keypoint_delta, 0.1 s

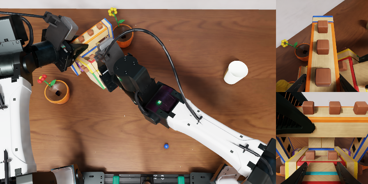R -100 590 315, -62 36 70, 75 -1 66, 32. L -161 566 351, 65 50 57, 66 1 -75, 31. Camera 901, 0 94 34, 100 0 0

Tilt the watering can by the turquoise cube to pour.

R493504506503502501496502495 L495504505480500524521501477
